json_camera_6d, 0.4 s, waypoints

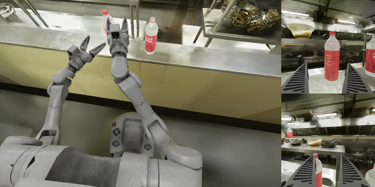R -124 -385 638, -12 -91 39, 99 -11 5, 76. L -291 -349 804, 46 -82 34, 89 42 -19, 119. Base. Camera 747, 0 -39 -92
{"right": {"position": [-0.124, -0.385, 0.638], "rotation": [-0.001, -0.389, -0.921, 0.993, -0.110, 0.045], "gripper": 0.076}, "left": {"position": [-0.291, -0.349, 0.804], "rotation": [-0.014, -0.393, -0.919, 0.886, 0.422, -0.194], "gripper": 0.119}, "base": [0.000, 0.000, 0.000]}

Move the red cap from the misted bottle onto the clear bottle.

{"right": {"position": [-0.122, -0.382, 0.637], "rotation": [-0.002, -0.389, -0.921, 0.994, -0.104, 0.042], "gripper": 0.078}, "left": {"position": [-0.293, -0.346, 0.805], "rotation": [-0.012, -0.395, -0.919, 0.886, 0.421, -0.193], "gripper": 0.120}, "base": [0.000, 0.000, 0.000]}
